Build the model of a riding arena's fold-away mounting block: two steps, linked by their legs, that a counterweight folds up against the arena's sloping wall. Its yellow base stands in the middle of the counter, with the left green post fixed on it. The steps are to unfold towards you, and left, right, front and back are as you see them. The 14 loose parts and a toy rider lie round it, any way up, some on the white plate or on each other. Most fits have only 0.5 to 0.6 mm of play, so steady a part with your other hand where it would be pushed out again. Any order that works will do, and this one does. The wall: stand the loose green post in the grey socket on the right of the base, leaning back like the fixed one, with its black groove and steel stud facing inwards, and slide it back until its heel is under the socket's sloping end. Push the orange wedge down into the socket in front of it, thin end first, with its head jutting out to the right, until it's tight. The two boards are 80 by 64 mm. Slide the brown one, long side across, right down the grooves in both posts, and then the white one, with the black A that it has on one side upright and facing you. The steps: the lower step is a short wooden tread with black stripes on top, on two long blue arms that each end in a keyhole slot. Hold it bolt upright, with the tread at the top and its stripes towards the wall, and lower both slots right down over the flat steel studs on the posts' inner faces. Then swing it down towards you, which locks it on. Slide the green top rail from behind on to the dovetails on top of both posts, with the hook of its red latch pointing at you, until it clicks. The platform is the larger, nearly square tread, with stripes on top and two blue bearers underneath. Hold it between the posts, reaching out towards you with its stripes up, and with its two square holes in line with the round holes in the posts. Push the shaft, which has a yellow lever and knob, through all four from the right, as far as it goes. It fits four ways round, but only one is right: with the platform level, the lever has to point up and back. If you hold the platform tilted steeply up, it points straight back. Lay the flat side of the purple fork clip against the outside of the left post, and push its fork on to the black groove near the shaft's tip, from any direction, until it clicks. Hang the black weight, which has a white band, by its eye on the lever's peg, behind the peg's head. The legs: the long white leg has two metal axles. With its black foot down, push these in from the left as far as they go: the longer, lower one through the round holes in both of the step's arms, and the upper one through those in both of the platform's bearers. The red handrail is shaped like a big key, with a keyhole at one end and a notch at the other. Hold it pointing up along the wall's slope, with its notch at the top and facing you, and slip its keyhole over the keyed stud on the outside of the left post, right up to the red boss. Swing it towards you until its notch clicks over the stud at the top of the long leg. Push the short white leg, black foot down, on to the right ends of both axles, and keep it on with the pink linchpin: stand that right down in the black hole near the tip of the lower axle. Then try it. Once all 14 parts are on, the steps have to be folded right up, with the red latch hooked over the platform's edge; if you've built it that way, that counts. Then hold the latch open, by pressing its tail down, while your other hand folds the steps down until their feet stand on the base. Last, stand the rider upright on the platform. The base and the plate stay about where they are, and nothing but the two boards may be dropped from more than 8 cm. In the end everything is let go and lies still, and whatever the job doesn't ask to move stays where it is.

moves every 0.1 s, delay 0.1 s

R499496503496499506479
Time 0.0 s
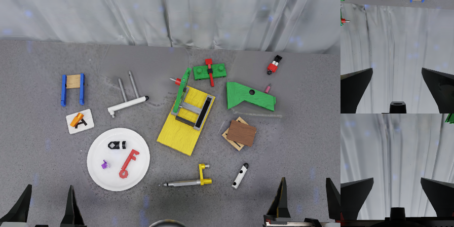C572 R566624258500497600400502500083 L441631254502512599400505502084

R497492506491498512479
R496488512487498519488
R495489516484498524500
R496490523481499529500
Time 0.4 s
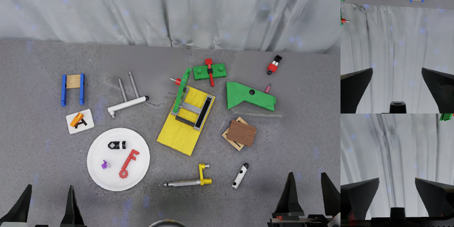C572 R564620262497512599401483499063 L441631254502512599400505502084

R495492529479500532500
R496497535477503533500
R497501539477505533500
R500509542476508533500
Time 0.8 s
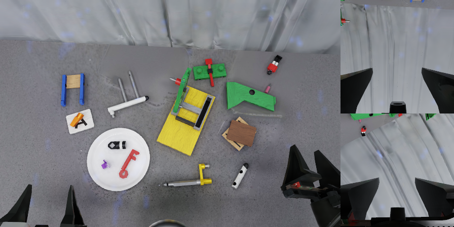C572 R563617275490538592415449512063 L441631254502512599400505502084

R501514544476509533500
R503521545476511532500
R503525546476512531500
R505533545476514530500
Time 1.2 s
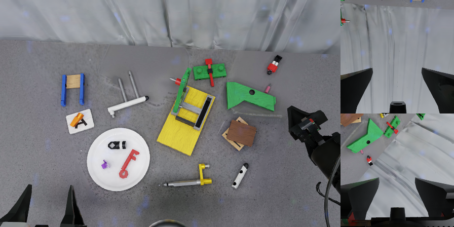C572 R564623293482560578442429541063 L441631254502512599400505502084

R506538543476515530500
R507545540475517529500
R507549538475518528500
R508555533475519526500
